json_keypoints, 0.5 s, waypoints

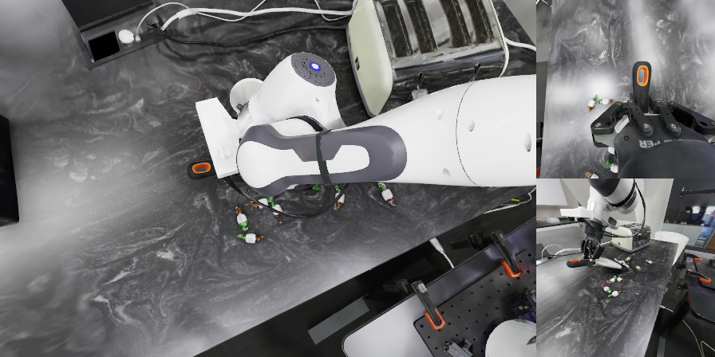R 625 311 104, 8 50 -86, 98 -22 -3, 35. Camera 375 353 955, 20 -12 -97, -52 -86 0
{"arm": {"points": [614.8, 251.3, 207.3, 597.9, 317.0, 104.6, 651.3, 305.0, 102.7]}}

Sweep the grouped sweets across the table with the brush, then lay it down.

{"arm": {"points": [569.6, 321.4, 263.7, 567.8, 382.0, 159.6, 587.6, 379.0, 159.5]}}
